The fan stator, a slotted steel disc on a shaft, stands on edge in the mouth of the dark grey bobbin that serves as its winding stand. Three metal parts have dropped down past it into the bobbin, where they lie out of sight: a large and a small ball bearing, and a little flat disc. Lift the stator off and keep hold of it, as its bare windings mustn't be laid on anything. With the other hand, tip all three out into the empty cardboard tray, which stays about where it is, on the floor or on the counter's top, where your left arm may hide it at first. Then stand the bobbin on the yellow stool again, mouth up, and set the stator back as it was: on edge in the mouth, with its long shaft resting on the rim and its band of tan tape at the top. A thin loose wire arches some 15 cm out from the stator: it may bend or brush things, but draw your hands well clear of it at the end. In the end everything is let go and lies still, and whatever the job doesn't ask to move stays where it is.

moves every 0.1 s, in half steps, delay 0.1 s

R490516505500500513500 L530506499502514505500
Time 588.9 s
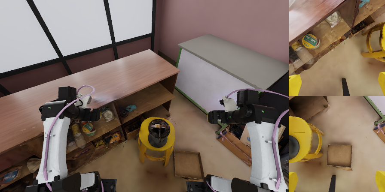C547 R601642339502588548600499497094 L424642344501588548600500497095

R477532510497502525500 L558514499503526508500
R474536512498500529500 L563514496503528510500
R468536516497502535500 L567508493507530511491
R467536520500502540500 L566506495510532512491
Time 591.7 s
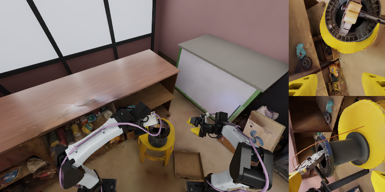C547 R574686352423547543544588483085 L500662340526587541526534410054

R464514516502498539500 L570500501508534507500
R474506512503498531500 L549498501507524505500
R483492511505496521500 L540498502507520505492
R489482507508496514500 L534496500505518504492
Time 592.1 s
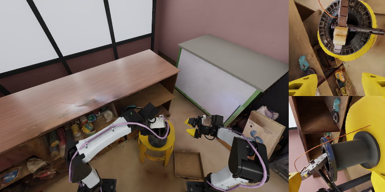C547 R570690354418537544532593482085 L509664340528588539513537408051

R489486502505494510500 L539496500505518504495
R490490498503494508500 L536498501503518503500
R489494494502496507500 L530500501503516503500
R491496495500496506500 L526498499503514503500
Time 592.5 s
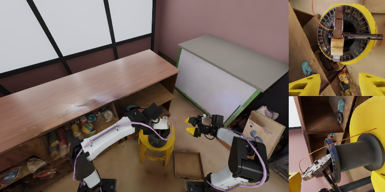C547 R570688355417534544530594484085 L513664340529588538505539408047

R493498495 L526498499504512501500
R497500497 L527496497504512501500
L524498498502512501500
L519496501502508501500
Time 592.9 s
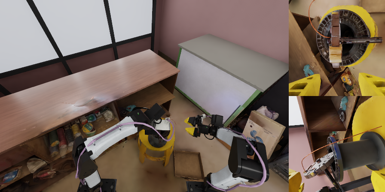C547 R569688354415531543528595485085 L516665340530588538500540408047

L513494500502506501500
L511494500
L509494499
L509494499
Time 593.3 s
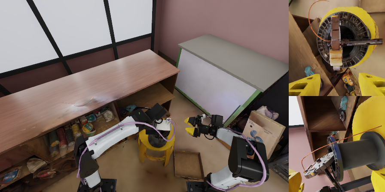C547 R569688354415531543528595485085 L517665340530588538498540408047

L507496498
L505496498
hold
hold
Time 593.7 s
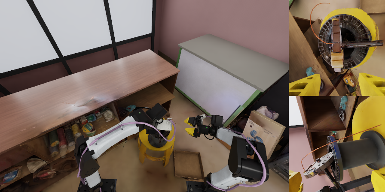C547 R569688354415532542527595484085 L518664340531587538498541409047

hold
hold
hold
hold
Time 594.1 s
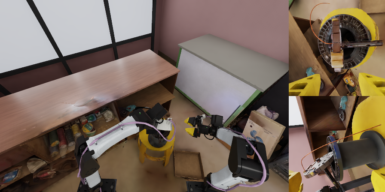C547 R569688354415532542527595484085 L518664340530587538497541409047

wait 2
L511518511
L518532520
L523542524
L518532520
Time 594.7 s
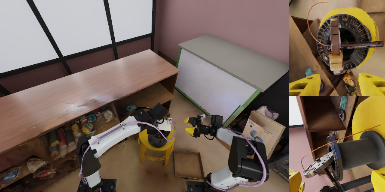C547 R569688354415532542528595484085 L519667341529588537496540408047

L514526518
L511526517
L511530515
L508534514
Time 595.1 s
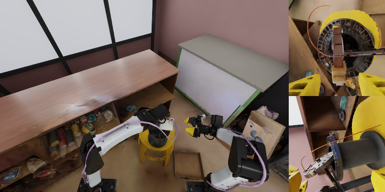C547 R569688354415532542528595484085 L522669343531587538496541409047

L506532513
L506530513
L506528513
L503528514
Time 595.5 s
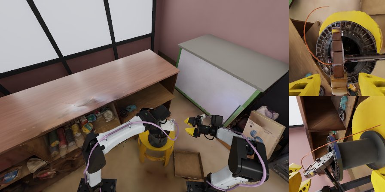C547 R569688354415532542528595484085 L524673344531587538496541409047

L500524511
L496520509
L495516507
L493516506
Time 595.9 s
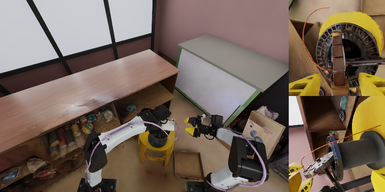C547 R569688354415532542528595484085 L525674345531587538496541409047

L492516505
L492516505
L493512506
L499504504
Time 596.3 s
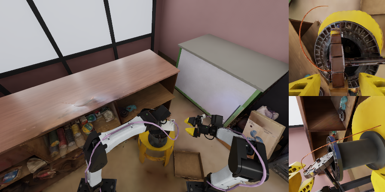C547 R569688354415532542528595484085 L524675345530588537496540409047

hold
hold
hold
hold
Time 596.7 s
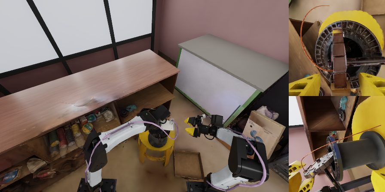C547 R569688354415532542528595484085 L524675346531587538497541409047

hold
L498502499500500500460
L498502499500500500460
L498500499500500500474
L499500497498500499489
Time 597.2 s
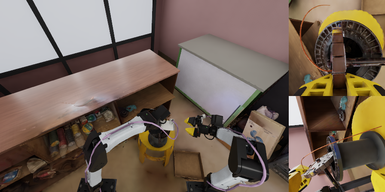C547 R569688354415532542528595484085 L524676346531587538497541409012

L499500497498500499489
L499500497498500499489
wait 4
L499482497
L499462497
L501444498
L499426497
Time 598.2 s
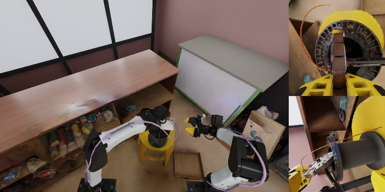C547 R569688354415532542528595484085 L524676346530588536496539408012

L498410499
L500394504508498495490
L501378513514496490490
L504368519520494486490
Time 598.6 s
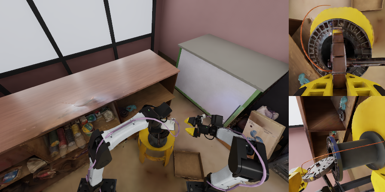C547 R569688354415532542528595484085 L523673343524593527492530405012

L494364528524494481490
L484362537527496478490
R484504503501498503466 L459372546527496478490
R469510508503496503466 L439378554527496478490
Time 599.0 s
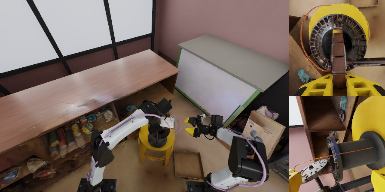C547 R569688354415532543528595485069 L519667344522594525492527404012

R465514508502494505482 L441380548530496477490
R463520503500496506500 L434374544533498476490
R464520504499498508500 L431370536535502475490
R462516505501498509500 L427370534534504472490
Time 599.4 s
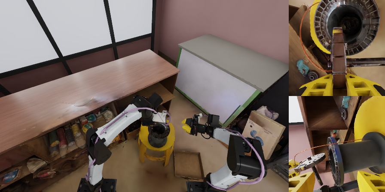C547 R564689356413529541527596487051 L508667349519595524495525403012

R461514507503496510500 L424374538536504473490
R462512509503496510500 L422378541537504476490
R463510507505496510500 L427384541536504477490
R461510507505496510500 L429386540536506479490
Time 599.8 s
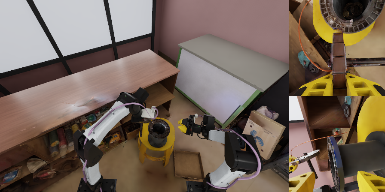C547 R557692357411525538523597489051 L492663354521595524497525403012

R462508505505496510500 L431388536536508479490
R461506507507496511500 L430390533536508479490
R457506507508494514500 L457394524535508481490
R450506509507494515500 L486396514537508482490
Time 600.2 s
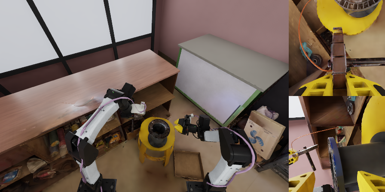C547 R551694359409520536518598491051 L478661359522595524499525403012

R445504509509492516500 L510400508537510482490
R445498509511490517500 L521400506537510482490
R465490508510494512500 L521400506537508482490
R469484510510496512500 L519400507537506482490
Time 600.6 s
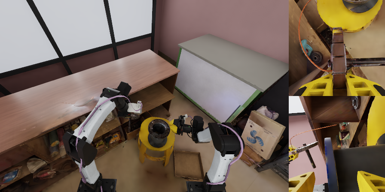C547 R543698360406514531511599491051 L477661359523595523497525403012

R470480512512496513500 L515404510535504481490
R466486511510494512500 L512416513532502484490
R474490505507496509500 L509438516524500488490
R480486503507496509500 L508466518515500493490
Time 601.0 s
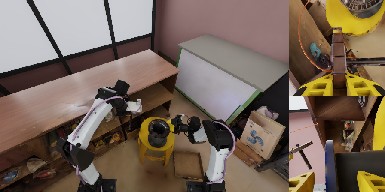C547 R539698362404508528506600494051 L478649358529589534497537407012

R481484504507496509500 L507494515506500496490
R480490503505496508500 L504508512
R478494500505496508500 L503512508
R478494500505496508500 L502512507
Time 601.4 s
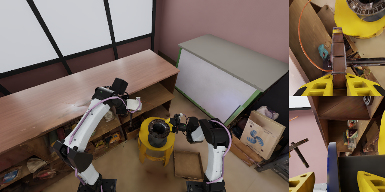C547 R536697363404504527503600496051 L479647359531587537498540408012

R480494501506496507500 L502512507
R485492499504496506500 L500512506
R491490495 L500512504
R496492494 L501514503
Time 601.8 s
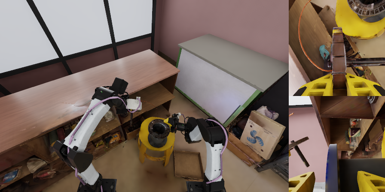C547 R534697363403501525501600498051 L479647360532587538498541409012

R496496494 L502514501
R496498494 L499514502
R496500494 L499510502
R496500494 L500506500
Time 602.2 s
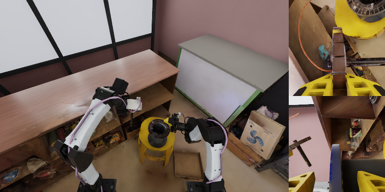C547 R534696363403500525500600499051 L479648360531588537498540408012

R498502495
R500502496
R500502496
R501504496
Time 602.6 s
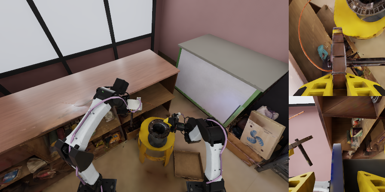C547 R534696363403500524499600499051 L479649360531588537497539408012

R501504496
R501504498
hold
hold
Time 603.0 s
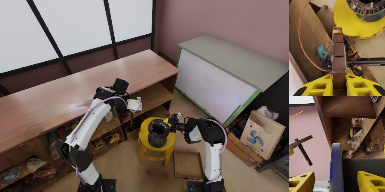C547 R534696363403500524500600499051 L479649360531588536497539408012

hold
R500500500498500499460
R500500500498500499460
R500500500498500499468
R500498500500500500487
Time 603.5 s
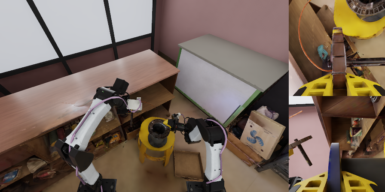C547 R534697363403500525500600500013 L479649360531588536497539408012

R500498500498500499488
R500498500498500499488
hold
hold
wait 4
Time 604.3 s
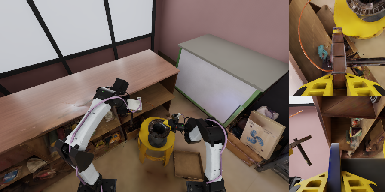C547 R534697363403500525500600499013 L479649360531588536497539408012

hold
hold
hold
hold
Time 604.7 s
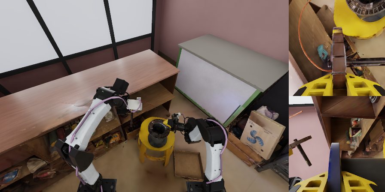C547 R534696363403501525500600499013 L479649360531588536497539408012

R500482500
R500464500
R500448500
R499434502
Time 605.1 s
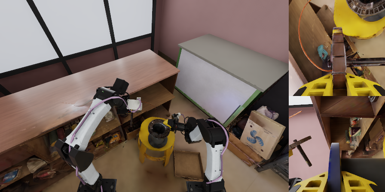C547 R534696362403503525502600493013 L479649360531588536497539408012

R500420506512500502490
R501406509520500503490
R505400508523500502490
R510404508519502501490
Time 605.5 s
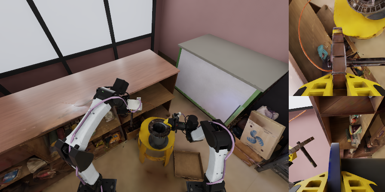C547 R534690361403505524502599489013 L479649360531588536497539408012

R519414505513504499490
R526424504508504495490
R537434503503506493490
R544438504502508490490
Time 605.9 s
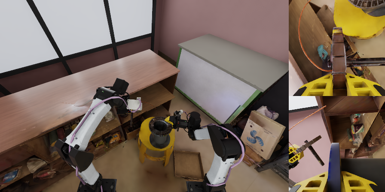C547 R536683360404508526505599485013 L479649360531588536497539408012

R545442500500508489490
R543442499498506489490
R542442501498506489490
R544440504500506489490
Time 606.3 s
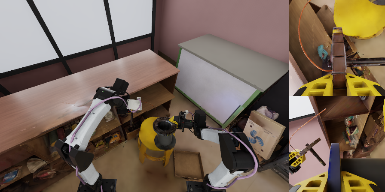C547 R544681358407520530511596473013 L479649360531588536497539408012

R544438502500506489490
R546440498500504489490
R549442495498504489490
R550444493495502490490
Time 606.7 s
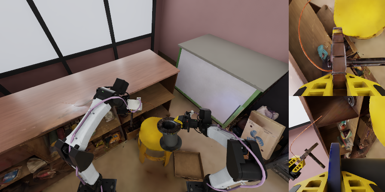C547 R550679357410529534517592465013 L479649360531588536497539408012

R554450488493502489490
R555456484491502490490
R562466478488500487490
R567474476486498486490
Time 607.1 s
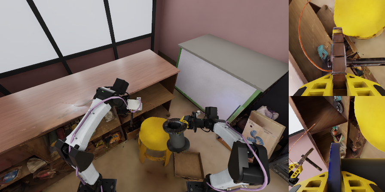C547 R562679355417544534526585454013 L479649360531588536497539408012

R569490477483496487490
R567512476479494488490
R553522477479494492490
R548530475479492494490
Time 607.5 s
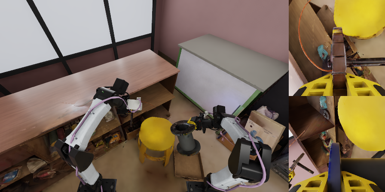C547 R574682352423557530536577447013 L479649360531588537497539408012

R549530478481492495490
R553534484481492493490
R554544486481490493490
R551550485481490493490
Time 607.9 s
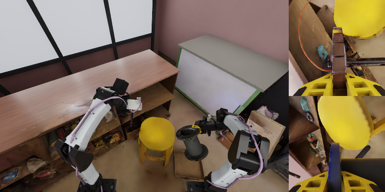C547 R583691349428566522545568443013 L479649360531588537497539408012

R547554483479490492490
R529532485482492497490
R527534485482492497490
R529542485482492497490
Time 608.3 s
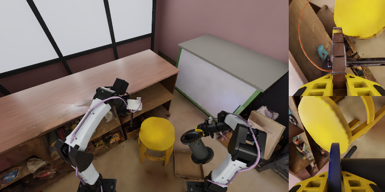C547 R590701348432572514554562442013 L479649360531588537497539408012

R536558484478492496490
R528544483481494499490
R528546487482494496490
R530550490485492494490
